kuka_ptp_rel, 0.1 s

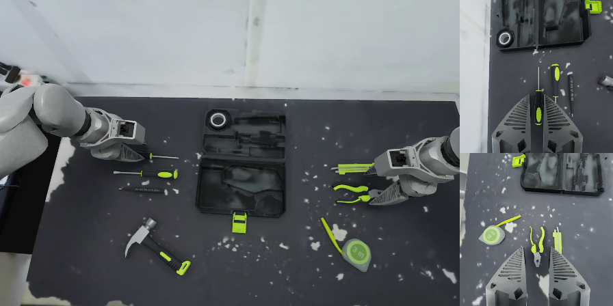R joints 33 -59 -122 -91 27 -22 63, 525 -292 81, 0 16 -99, 100 1 0, 64. L joints -23 49 116 -66 -25 4 -58, 632 313 63, 16 -18 -97, -98 6 -17, 32. Camera 330 56 808, 37 1 -93, 1 -100 -1

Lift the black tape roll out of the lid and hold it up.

R: GRIP(64.9)
L: PTP_REL {A1 -0.59, A2 0.26, A3 0.01, A4 -0.48, A5 0.00, A6 0.29, A7 -0.47}
L: GRIP(33.1)
